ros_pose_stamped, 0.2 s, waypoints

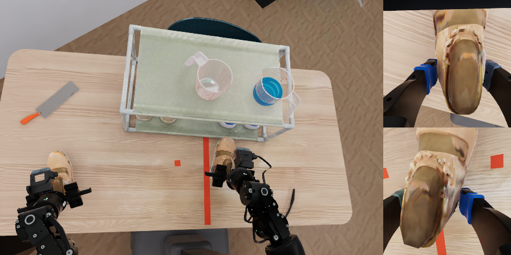R 239 -30 80, 35 15 -92, -13 -97 -21, 51. L 189 420 81, 35 9 -93, 28 -96 1, 48. Camera 155 199 864, 27 -17 -95, -2 -99 17
right_pose: {position: {x: 0.2389, y: -0.0296, z: 0.0799}, orientation: {x: -0.977, y: 0.083, z: -0.172, w: 0.092}}
right_gripper: {position: 0.0509}
left_pose: {position: {x: 0.1894, y: 0.4199, z: 0.0812}, orientation: {x: -0.974, y: -0.139, z: -0.181, w: 0.020}}
left_gripper: {position: 0.0477}

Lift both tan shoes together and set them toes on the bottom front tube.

right_pose: {position: {x: 0.2386, y: -0.0296, z: 0.0804}, orientation: {x: -0.977, y: 0.087, z: -0.173, w: 0.089}}
right_gripper: {position: 0.0092}
left_pose: {position: {x: 0.1907, y: 0.4218, z: 0.0829}, orientation: {x: -0.971, y: -0.144, z: -0.188, w: 0.022}}
left_gripper: {position: 0.0028}
